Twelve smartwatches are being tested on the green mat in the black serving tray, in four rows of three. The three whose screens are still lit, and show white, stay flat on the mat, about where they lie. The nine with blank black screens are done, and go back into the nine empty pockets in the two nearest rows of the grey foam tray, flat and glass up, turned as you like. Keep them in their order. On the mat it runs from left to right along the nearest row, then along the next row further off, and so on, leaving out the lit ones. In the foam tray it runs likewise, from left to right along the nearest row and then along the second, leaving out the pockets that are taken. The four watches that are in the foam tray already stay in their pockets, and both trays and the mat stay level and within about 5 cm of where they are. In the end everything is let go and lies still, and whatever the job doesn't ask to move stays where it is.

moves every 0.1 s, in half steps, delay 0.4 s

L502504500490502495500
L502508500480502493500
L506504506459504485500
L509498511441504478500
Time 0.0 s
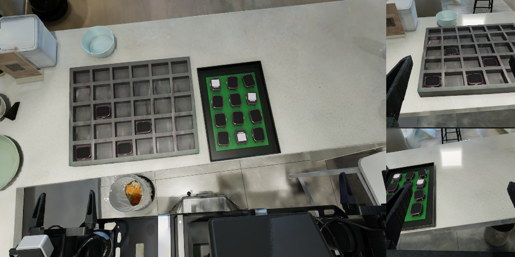C575 R601638261497512599600510502101 L432637251494512599600503506101

L522482537429506480500
L530470560425506485500
L544476595432500492460
L579482615442510500460
L597502614456510505468
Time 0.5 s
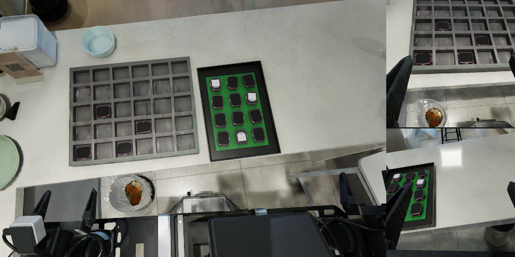C575 R601638261497512599600510502101 L435638253503549587600491502101

L597514612468504506486
L606530597478504507495
L609540591483502509500
L616552575488504507500
L618560567490504507500
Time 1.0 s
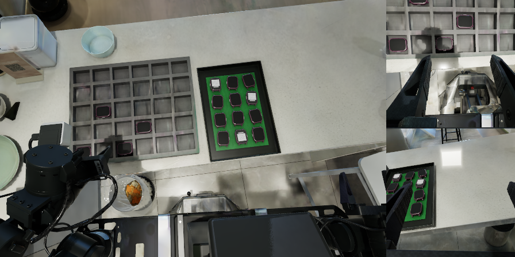C575 R601638261497512599600510502101 L451635279504582557599490507058

L619568553494504506500
L621572545496502506500
L618580529498504506500
L619584521500504504500
L614592509
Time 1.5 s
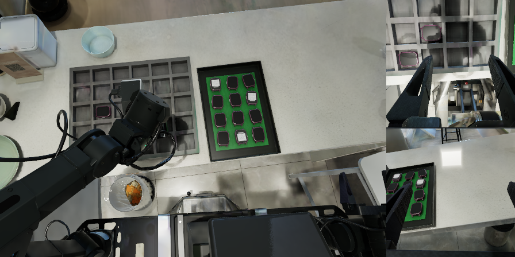C575 R601638261497512599600510502101 L482650298500588548600496507057

L612596501500502504500
L607596490502504504500
L601596484
L577582479
L561568482502502502500
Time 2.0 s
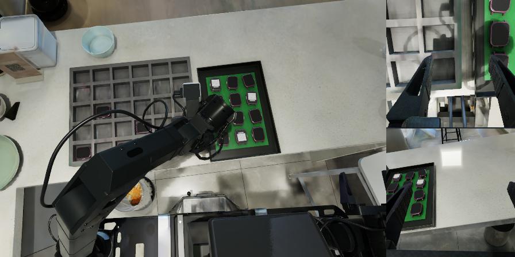C575 R601638261497512599600510502101 L508670302498588548600499506057

L539544486
L529528490
L514512497
L508502500
hold
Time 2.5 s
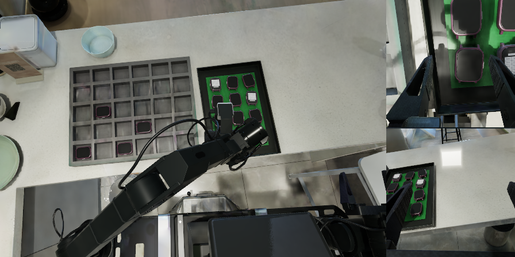C575 R601638261497512599600510502101 L526690297497588548600501504057

L502496502
L500496502
L500496502
hold
hold
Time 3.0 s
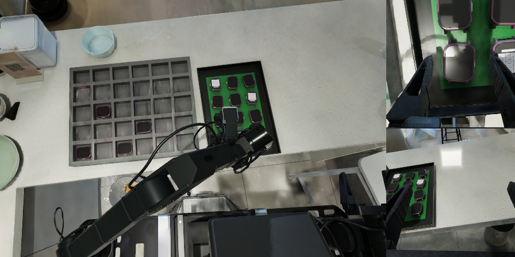C575 R601638261497512599600510502101 L528691296498587549600500504057

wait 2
L496512496502502500500
L495526490502504500500
L491540487
L493542492
L494534496
L494526496
L496516498498502502476
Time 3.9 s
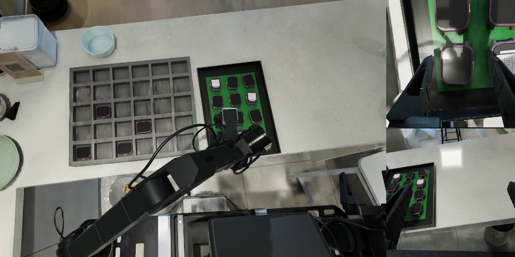C575 R601638261497512599600510502101 L528695296500586551600499503057

L498510500498502502476
L498506500500502502487
L498506500500500500493
L498506500498500500493
L498506500498500500493
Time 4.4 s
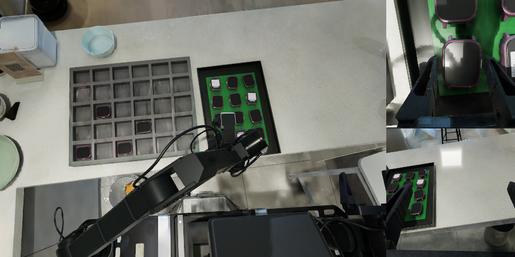C575 R601638261497512599600510502101 L528699295499586550600500502041

L498506500
L498504500
L500504500
L498504500
L498504500
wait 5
L496486500
L492470498500502502490
L460438496502514500490
L430412494502524500490
L396408496504534496490
L378426493504544496490
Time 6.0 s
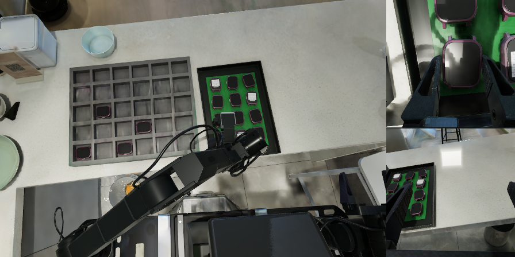C575 R601638261497512599600510502101 L527698295499587549600500501041

L359452485502546500490
L357464485502546500490
L359472485502548498490
L359476485504548498490
L357484487504548500490
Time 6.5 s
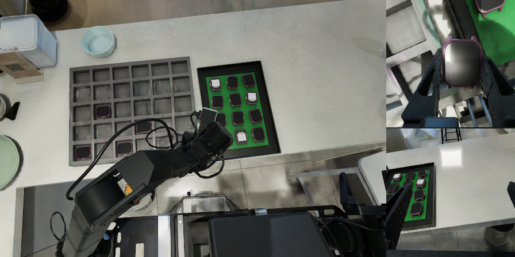C575 R601638261497512599600510502101 L504684292518587545593500463041

L359490487502548500490
L358494489500546500490
L358498489500544502490
L362504492500542502490
L368508496500542502490
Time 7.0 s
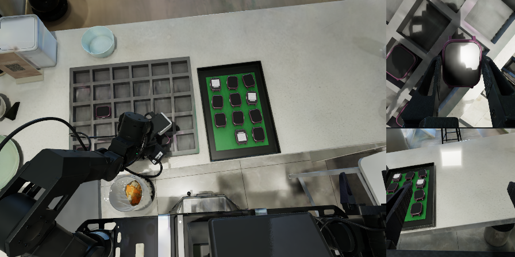C575 R601638261497512599600510502101 L471681288540586531561500421041

L390512495496534502490
L412510499496524500490
L442508500498516500490
L460506500498510502490
L478502501500508504490
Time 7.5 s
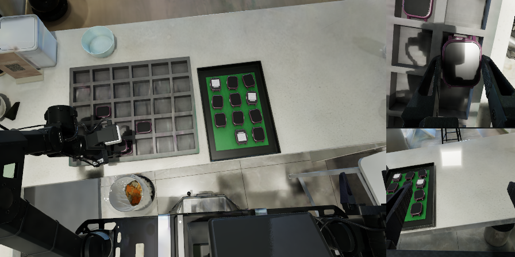C575 R601638261497512599600510502101 L439683284549586511521501402041

L488498501
L494496502
L496496500
L496496500
L498496500
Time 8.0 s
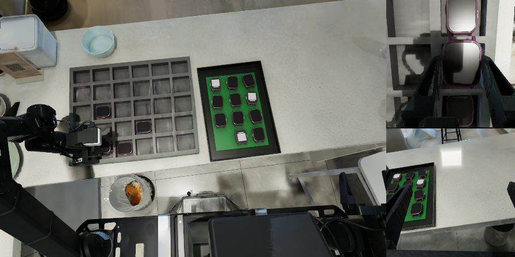C575 R601638261497512599600510502101 L431686284551586506511500401041

L498496500
L498496502
hold
hold
hold
hold
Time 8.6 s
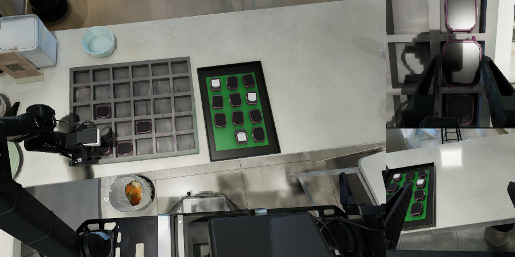C575 R601638261497512599600510502101 L430686284550586505511499401041

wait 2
L496510496
L495522490
L495532490
L497536488
L498528492
L500520494
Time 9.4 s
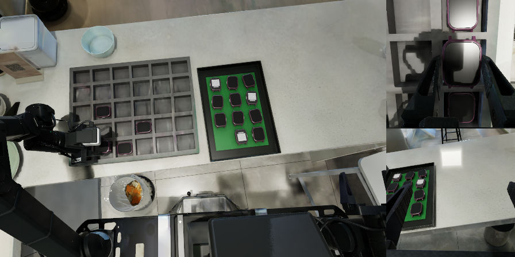C575 R601638261497512599600510502101 L429686284549587507510502401041

L500512496500498498514
L500510496498498498505
L500506496
L500504498
L500504498
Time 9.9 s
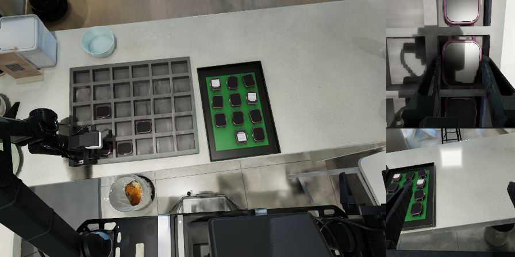C575 R601638261497512599600510502101 L429692283549587506511501401043

L502504496
L502504496
hold
hold
hold
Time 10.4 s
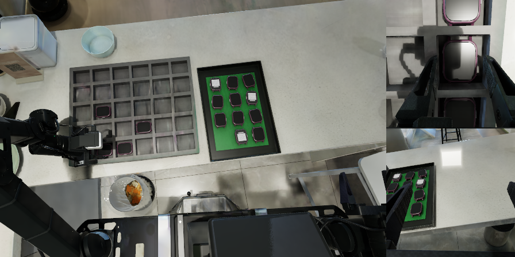C575 R601638261497512599600510502101 L429692283550586506511501401047

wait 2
R498510506490498501500 L498486498
R497518510478498501500 L496470498
R488534533454494501500 L486448501502500502514
R479546555436492500500 L475430509506500502514
R457560586430490496460 L471444510508498502509
R440566605436490492460 L473466508506498502500
R405580606451480489466 L484484505
R405590606461488488484 L492492506
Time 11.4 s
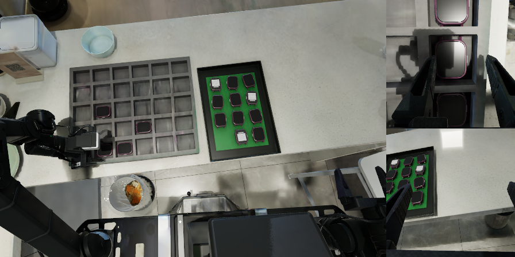C575 R599644267494539592599511502101 L428685281551586503511497401058

R398604588471488488494 L498494506
R399608572481490489500 L498494506
R405612546487490491500 L498494506
R408612530491490491500 L498494506
R427598516494492494500 L498494504
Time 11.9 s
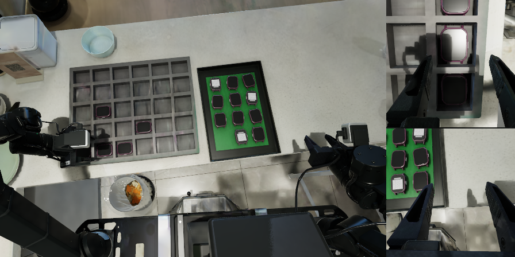C575 R581661291492569572600506505054 L425682281550586505512498401059

R442584504496494496500 L498496502
R464558500498496496500 L500496502
R474540498
R486520499
R490510499
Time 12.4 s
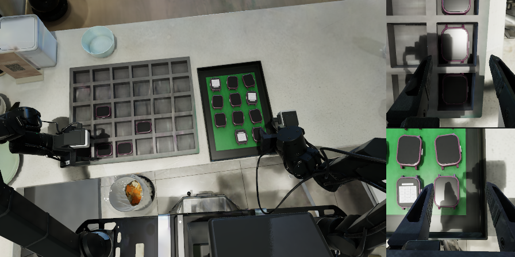C575 R562685299492574567599501511054 L424682281550586505512499401059

R496504500
hold
hold
hold
R500512500500504500500
